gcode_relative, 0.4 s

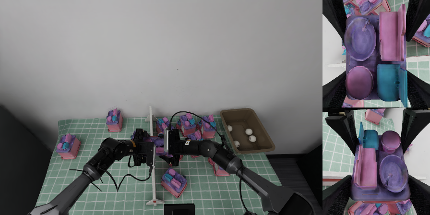R 281 10 263, 37 73 -58, 87 -5 49, 77. L 290 76 255, 45 -41 -79, -85 6 -52, 77. Camera -66 22 919, 66 -2 -75, -3 -100 -1

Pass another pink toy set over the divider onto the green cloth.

T1 G91 G1 X-1.1 Y0.8 Z-1.4 A-0.1 B0.2 C0.3 S59.4
T2 G91 G1 X0.7 Y0.2 Z-0.3 A0.0 B0.0 C0.0 S99.8
